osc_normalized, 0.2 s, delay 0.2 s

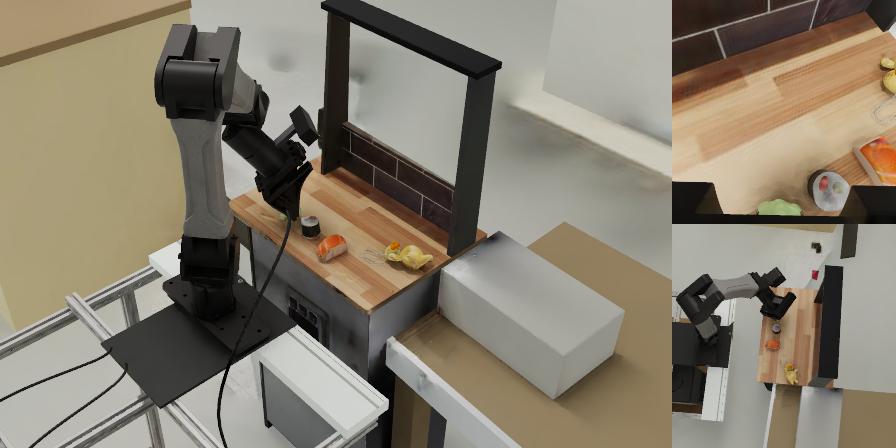R 252 122 26, 53 -35 -77, -48 -88 7, 31. Camera -484 -834 927, 52 59 -61, 75 -66 0

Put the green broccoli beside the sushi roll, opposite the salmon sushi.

[0.004, 0.002, -0.001, 0.002, 0.006, -0.001, 1.00]
